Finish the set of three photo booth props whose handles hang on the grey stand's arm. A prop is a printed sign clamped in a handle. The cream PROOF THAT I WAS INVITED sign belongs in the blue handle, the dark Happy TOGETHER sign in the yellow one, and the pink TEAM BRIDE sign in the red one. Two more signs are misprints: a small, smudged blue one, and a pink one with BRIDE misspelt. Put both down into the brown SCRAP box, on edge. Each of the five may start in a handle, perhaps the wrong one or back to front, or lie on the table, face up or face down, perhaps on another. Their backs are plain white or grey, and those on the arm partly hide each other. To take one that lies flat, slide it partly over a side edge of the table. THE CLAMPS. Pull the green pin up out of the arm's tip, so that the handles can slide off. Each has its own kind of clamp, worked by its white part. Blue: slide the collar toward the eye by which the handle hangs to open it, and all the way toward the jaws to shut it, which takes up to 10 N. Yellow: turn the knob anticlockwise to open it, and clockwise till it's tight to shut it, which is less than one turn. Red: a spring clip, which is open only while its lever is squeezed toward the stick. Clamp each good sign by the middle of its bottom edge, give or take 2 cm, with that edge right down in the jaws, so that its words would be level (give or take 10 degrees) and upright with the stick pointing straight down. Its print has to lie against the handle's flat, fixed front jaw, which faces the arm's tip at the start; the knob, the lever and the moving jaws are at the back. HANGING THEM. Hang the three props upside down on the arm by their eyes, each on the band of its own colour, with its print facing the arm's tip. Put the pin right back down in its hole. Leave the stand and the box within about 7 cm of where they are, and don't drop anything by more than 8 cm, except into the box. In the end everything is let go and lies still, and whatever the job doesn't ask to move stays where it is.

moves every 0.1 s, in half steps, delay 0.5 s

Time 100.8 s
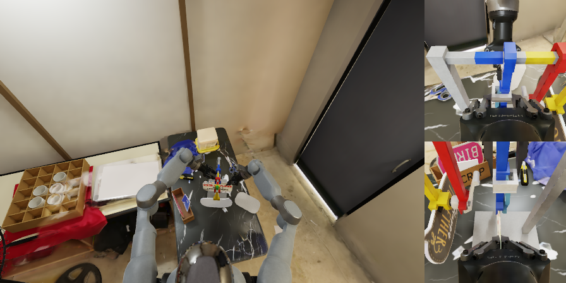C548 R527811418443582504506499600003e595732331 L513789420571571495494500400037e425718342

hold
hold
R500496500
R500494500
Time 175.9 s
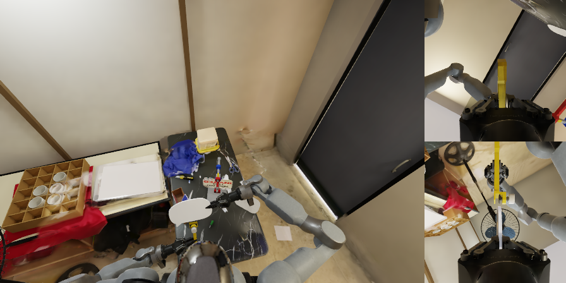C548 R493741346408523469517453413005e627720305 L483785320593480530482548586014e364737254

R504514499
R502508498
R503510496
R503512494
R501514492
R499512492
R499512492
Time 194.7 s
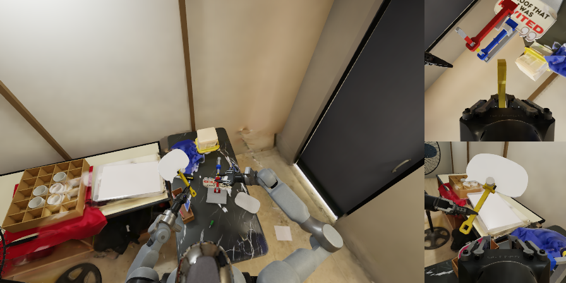C548 R506745393414545525523489597033e625725305 L469756386540509591434572522014e401776239

R527530520495498493500 L494490497484502488490e495502523
R528536514495492491500 L499496492474504484490
R524528516495496493500 L496488497485502490490
R510528514495496493500 L499488496485502490490
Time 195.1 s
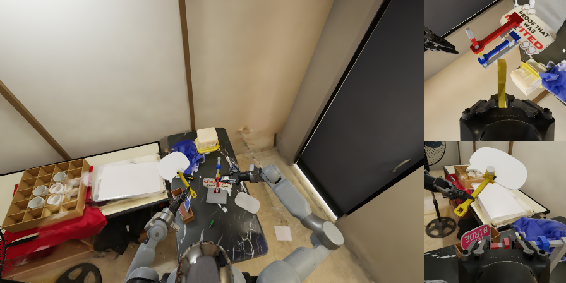C548 R515752396416551519517492598033e625723306 L469757385544520587443581510014e402777241

R499534508495494491500 L499498494478504485490
R497530508495494493500 L494492499485502490490
R493522505497496495500 L492498499487500492490
R491518505497496495500 L498496498487502492490
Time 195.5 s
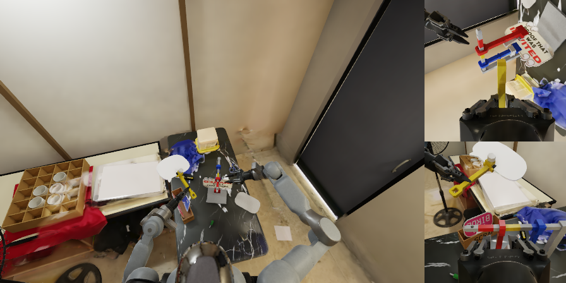C548 R522758399418556514513495599033e623722310 L469756384549528583452588499014e402778247

R488518500497496495500 L496496499491502495490
R490514503 L496496501493500495490
R492512501499498496500 L496500499493500495490
R494512501 L496498499495502495490
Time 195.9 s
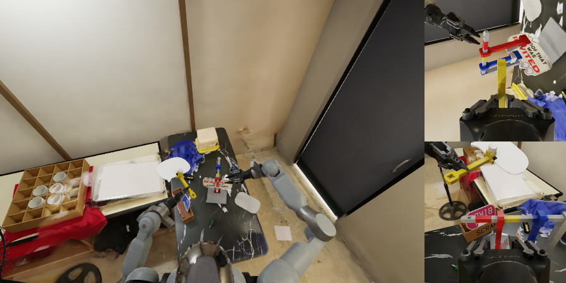C548 R522764400421560509509498600033e620722314 L469755382553534578460591488014e401779252

R492510501498498498500 L496498499494500497490
R496508499 L497498495483502490490
R496504499 L499496492472504482490
L492496501483502490490
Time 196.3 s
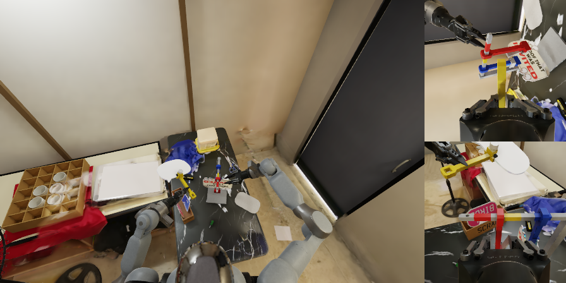C548 R521767401422563506507499600033e618722316 L469755382556537575464592482014e400778255

L493498505
hold
hold
hold
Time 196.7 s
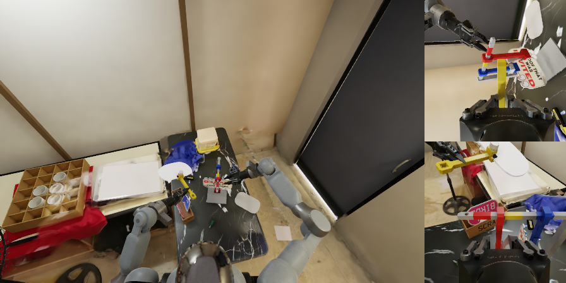C548 R520769401423564505506500600033e617722317 L470755380560540569470592473014e399778258

hold
hold
hold
R482516501
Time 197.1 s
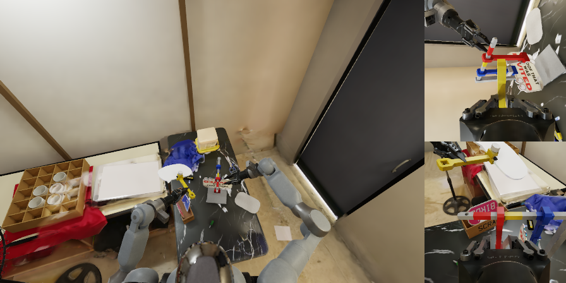C548 R520769401423564505506500600033e617722318 L469755380561541567473591469014e398777261

R467528501
R464532499
R474526500
R486514500
R488512500
R488512502
R486512500
R490510501
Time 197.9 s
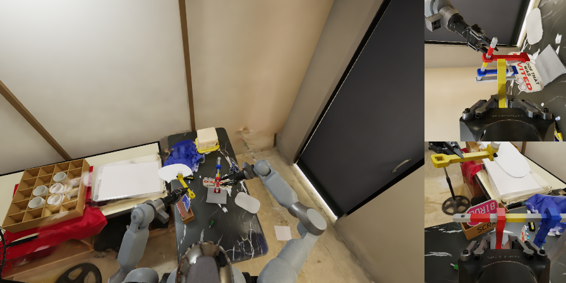C548 R514773401423564505506500600033e614724319 L469755380561541567473591469014e398777261

R490510501
R490510499
R490510499
R492508499
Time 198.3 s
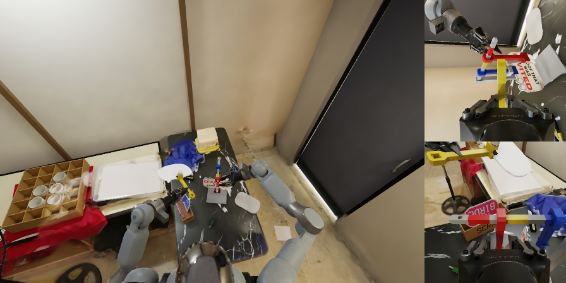C548 R511776402423564505506500600033e613726320 L469755380561541567473591469014e398777261

R494504499500500500468
R498502500500500500468
R500502500500500500479
R500502500500500500488
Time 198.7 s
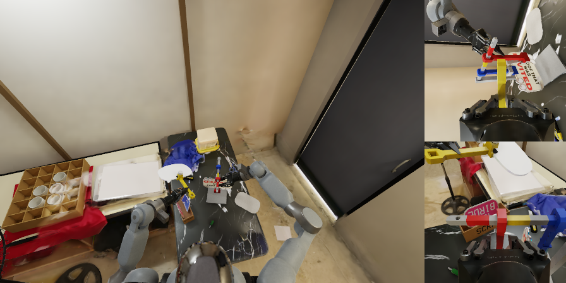C548 R509778402423564505506500600033e612727321 L469755380561541567473591469014e398777261

R500500500500500500487
R500500500500500500487
hold
hold
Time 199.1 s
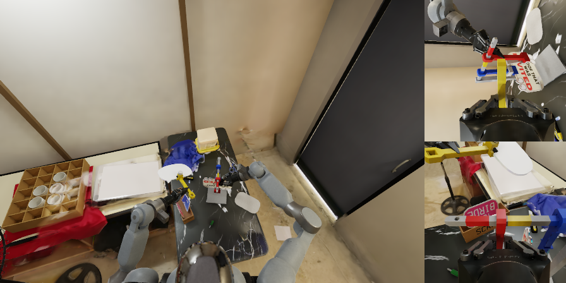C548 R508778402423564505506500600014e612727321 L469755380561541567473591469014e398777261

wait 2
R498500469 L510496487488500496490
R497500439 L522494475475502490490
R495500439 L521492479481504493490
R493500436 L519494479481504493490e458468528
R494500428 L522496473473502490490e443456530
R497500437 L515498480479502495490
R497500437 L519498479479504493490
R496500431 L524498475471502490490e463462531
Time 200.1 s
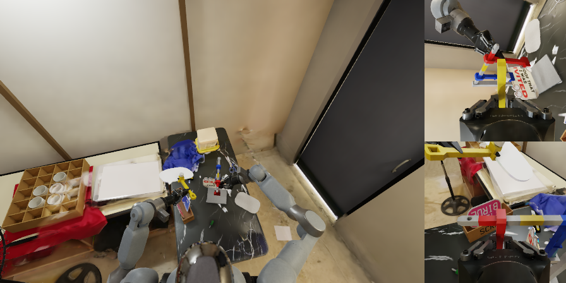C548 R508778396423564506507499600014e615727317 L471754378564545562476589460014e397776265

R496500441 L519498480479502493490e450452521
R516502456498506500490 L517502482479502493490
R539502465500514500490 L528504476469504488490
R557506468500518500490 L533508479466504485490e483472532
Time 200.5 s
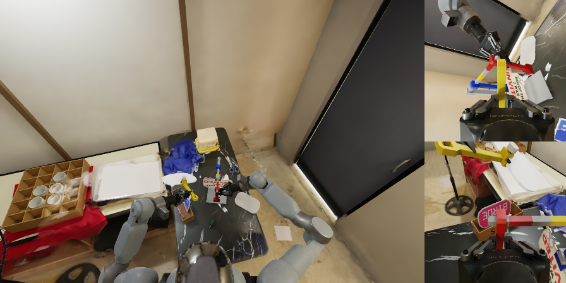C548 R507778384423564506507499600014e621728310 L475752373568551553481582447014e389770271

R561506472500518502490 L535512483466504485490e476466527
R562506477500520500490 L532524490465504487490
R564508477500520500490 L537526493466504483490
R562506475500520500490 L541532496466504481490e505498519
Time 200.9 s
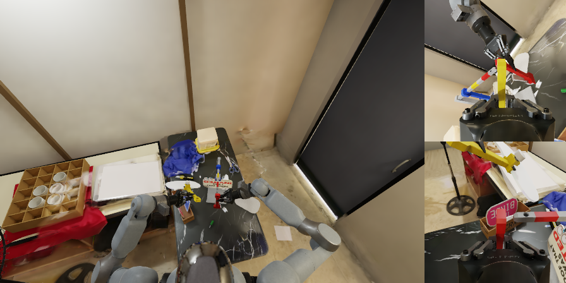C548 R509779374424564508510500599014e626727302 L480751368573554542485573433014e384764276

R564508477500520500490 L541536498466504483490e501492518
R560506476500520500490 L536546505466504485490
R562508479500520500490 L543546508466504481490
R562508477500520500490 L545550510467504479490
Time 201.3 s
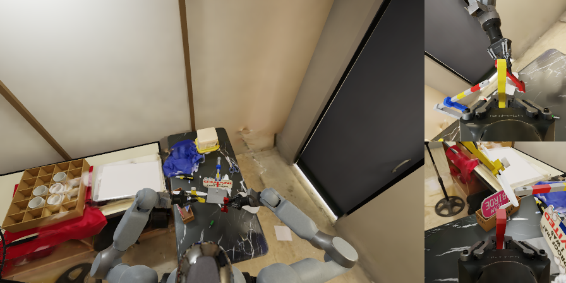C548 R522781369426564519524500597014e634722287 L487753365580553527490556418014e383761282

R564510475500522500490 L547552513467504479490e527512522
R562510475498520500490 L547556513466504481490e523508523
R558510476498518500490 L538556514468504485490
R538504487500512500490 L527536508479502489490
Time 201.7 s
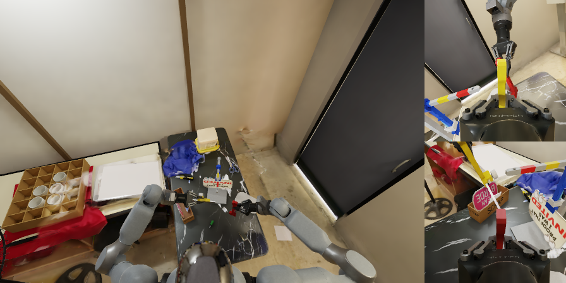C548 R535783366429564530539500592014e639714272 L496760365588547512494536407014e387762287

R513500492 L521526511483502492490
R498496498 L523524511483502490490e513498520
R498496500 L525526510485504490490e509496521
L513524506490502497490
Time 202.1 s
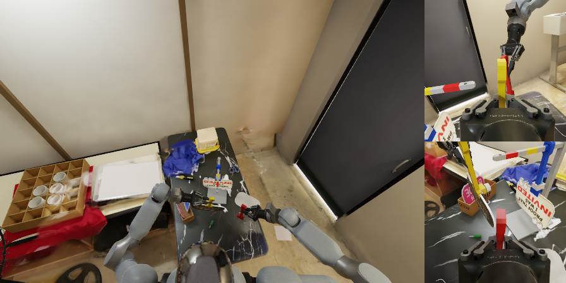C548 R548786362435564540552500585014e641705261 L505769367594535500495515401014e393766290

L507510509494502497490
L507504511
L504502513
L505504509e492484515
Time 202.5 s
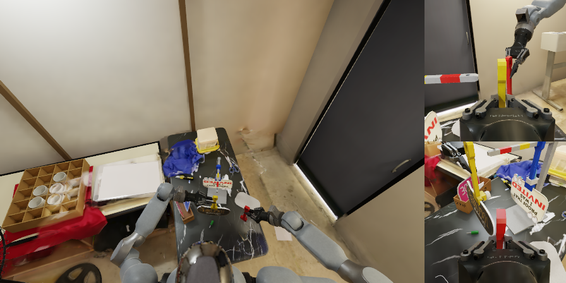C548 R551786360436565542555500583014e641702257 L510774370596527495494504400014e398768294

L505504507e488482516
L501506508498500502490
L503504508
L503502507
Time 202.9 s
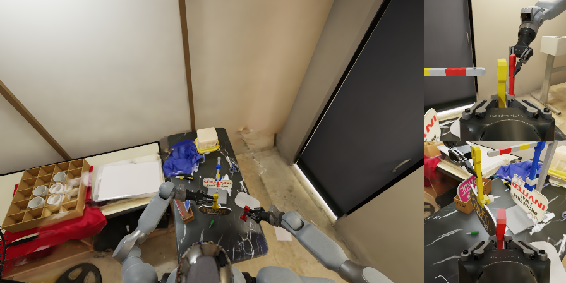C548 R551786360436564542555500583014e641702257 L511776373597525494494501400014e399767297

L504502499
L505502495
L505502495e495494503
L505502495e495494503
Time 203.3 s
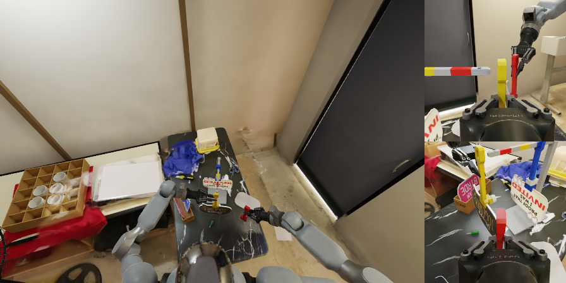C548 R551786360436564542555500583014e641702257 L511777375597525494494500400014e398765299

L501504496
hold
hold
hold
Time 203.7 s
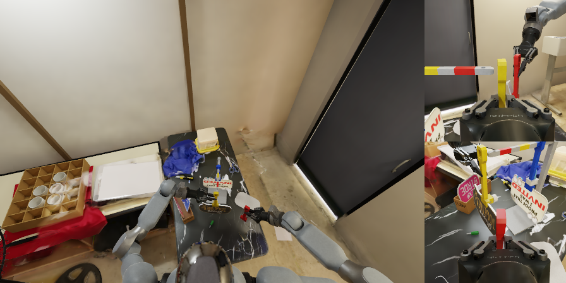C548 R551786360436564542555500583014e641702257 L512777376597525494494500400014e399765300

hold
hold
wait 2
L501500504
L505500509
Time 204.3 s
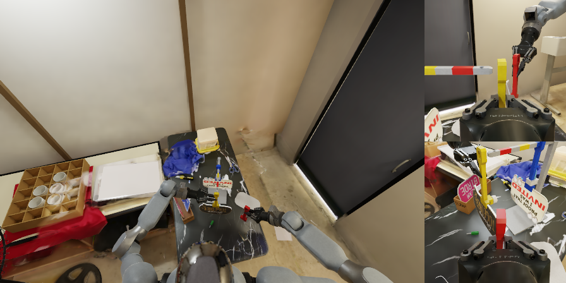C548 R551786360436564542555500583014e641702257 L512777375597525494493500400014e398764301

L507500509
L505500509
L503500510e496486516
L503500508e494484515
L499504510
L500504512
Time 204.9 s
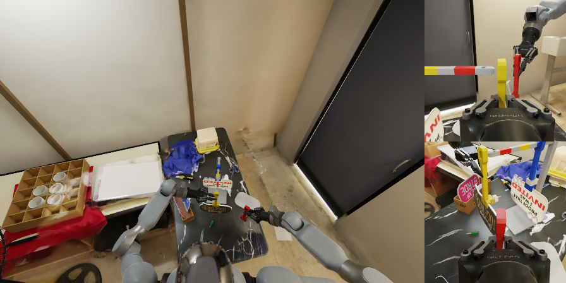C548 R551786360436564542555500583014e641702257 L512777376597525494494500400014e398764301

L501500510
L503500510
L503500510
L501500510e498488514
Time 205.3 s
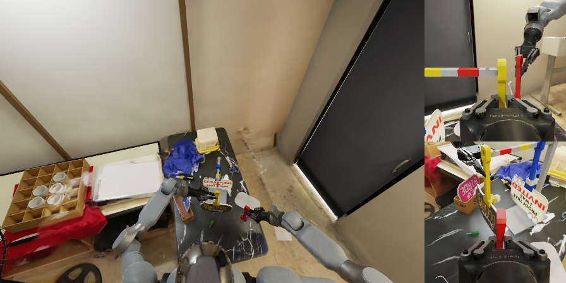C548 R551786360436564542555500583014e641702257 L513777378597525493493500400014e398762304

L501500510e496486514
L500500512
L500500512
L501500506
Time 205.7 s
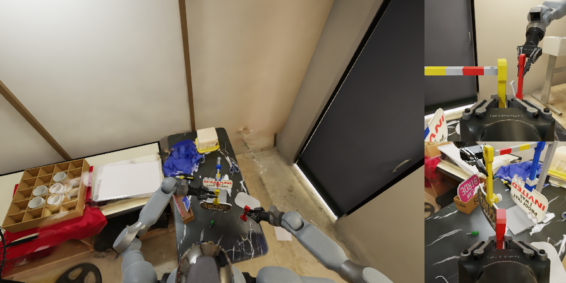C548 R551786360436564542555500583014e641702257 L513777380597525494493500400014e399761305

hold
hold
hold
L502500527
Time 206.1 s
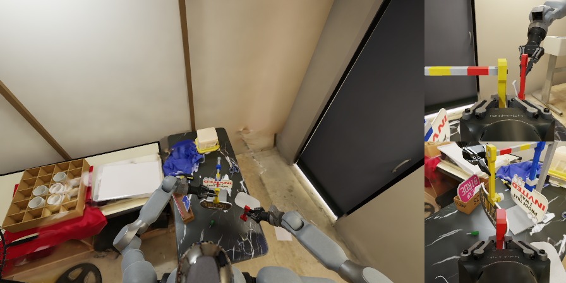C548 R551786360436564542555500583014e641702257 L513777382597525493493500400014e399760307

L505500553
L505500567
L502500569
L501500565
L500500555
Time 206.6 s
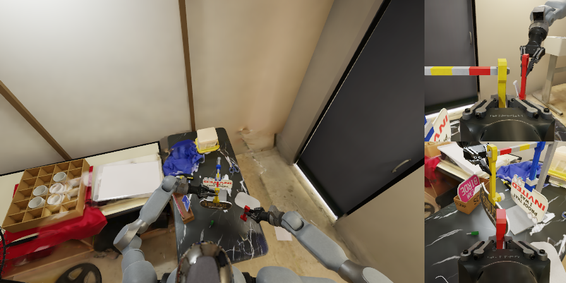C548 R551786360436564542555500583014e641702257 L513777383597525493493500400014e400759309

L500500544e521468537
L500500526e507474525
L501500522
L501500522
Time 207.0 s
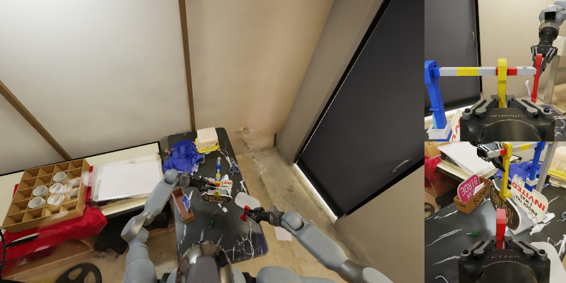C548 R551786360436564542555500583014e641702257 L514777395596525493493500400014e407756317

L501500520
L502500516
L500500514e506480517
L500500512e504478517
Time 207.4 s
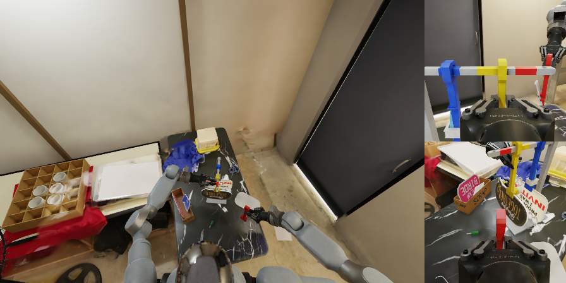C548 R551786360436564542555500583014e641702257 L514777403597525493493500400014e411751323

L500500514
L500500514
L501500510
L501500506
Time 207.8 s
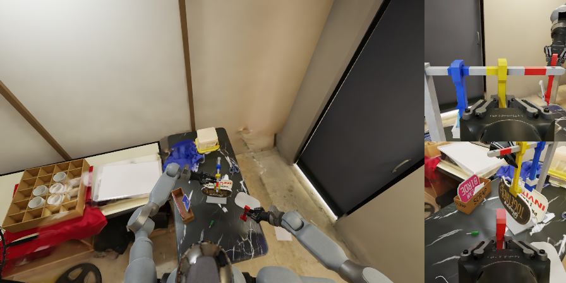C548 R551786360436564542555500583014e641702257 L515777406597525493493500400014e414749326

hold
hold
hold
hold
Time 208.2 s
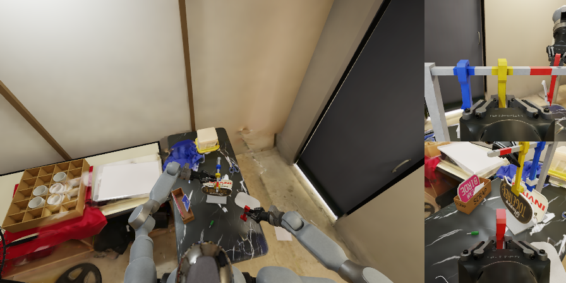C548 R551786360436564542555500583014e641702257 L515777409597525493493500400014e415747328

L500500498498500500518
L500500498498500500518
L500500500500500500516
L500500500500500500505
hold
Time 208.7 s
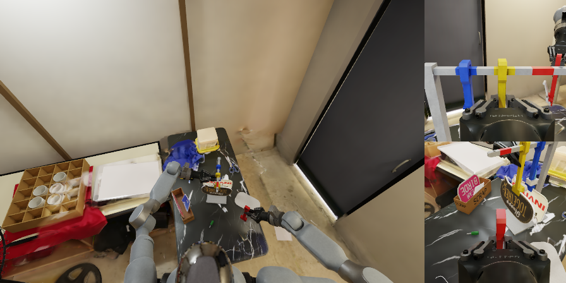C548 R551786360436564542555500583014e641702257 L515777409597525494494500400014e416746329

hold
hold
hold
hold
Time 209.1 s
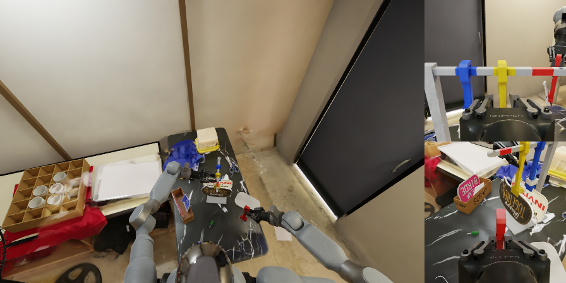C548 R551786360436564542555500583014e641702257 L515777409597525494493499400031e416746329

L471494494
L443486488
L425482489
L459488492
R473496504500492500490 L471504474510500499500
R448492511500482500490 L469514451520498501500e421510442
R460492512502488500490 L473512464514498502500e436500456
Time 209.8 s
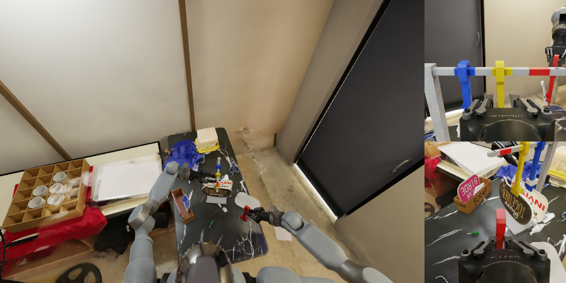C548 R551786360436564542555500583014e641702257 L511776408597525493493499400031e414746328

R464492515502488500490 L492518454522500503500
R450494513500482500490 L500530445534496503500
R435488519500480502490 L485546433538494503500
R437488519500480500490 L494534430538496501500
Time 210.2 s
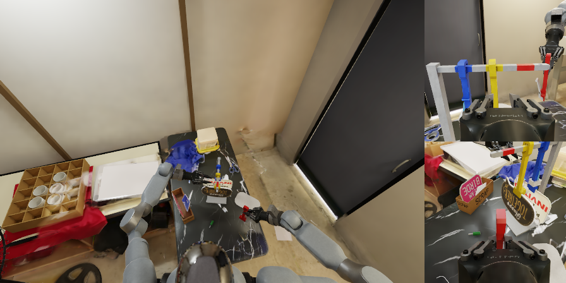C548 R548786360434565539552500586014e641704259 L501775405597525496495504400031e404747323

R437488519502480500490 L495532433538496501500
R435488519502480500490 L494534432538496501500
R437490517500480500490 L494534432536496501500
R437488519500480500490 L491534434536496503500
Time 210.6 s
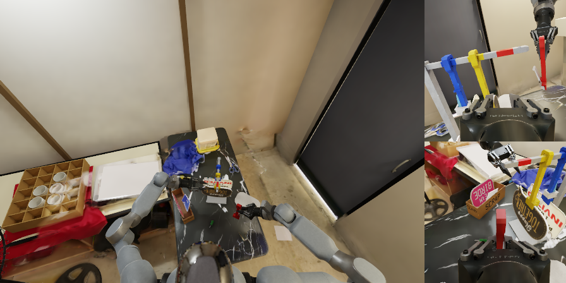C548 R538784362430564531541500591014e640711268 L497782397596528505499523403031e391749310

R437490519500480500490 L491534434536496503500
R437490519500480500490e462538569 L491534434536496501500e479510420
R444492522500482500490e462530565 L491536434536494501500e485514421
R450490527500486502490 L491534438536494501500
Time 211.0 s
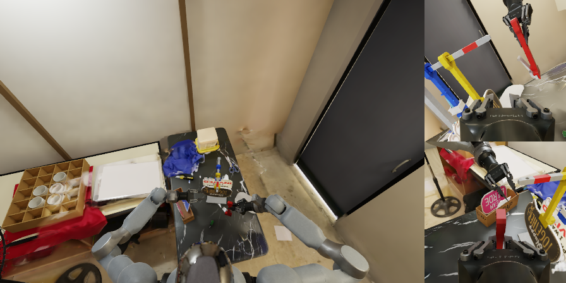C548 R524782365426564521527500596014e636720281 L494790385595527517502549413031e380751293

R472496540500492500490 L489534436536494501500
R489500549 L489534438536494501500
R501502535 L489538436534494501500
R500502514 L486538441534494501500
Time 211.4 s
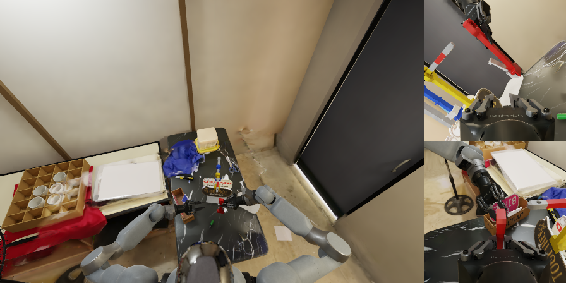C548 R512779368424564509512500599014e630727295 L492798373593523528503572430031e374752278

R500504502 L488538446532494501500
L486534458526494502500
L489528466520494501500e503504482
Re503486505 L493516481510496499500
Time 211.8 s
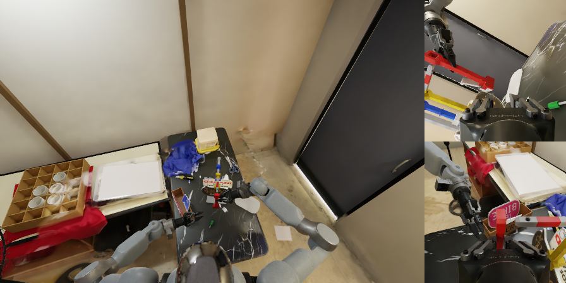C548 R506778375423564505506500600014e624729305 L489806360591516538504589454031e373753265

Re503482505 L497516479508498501500
L497512481512498502500
L497516477510498501500
L496514483508498499500
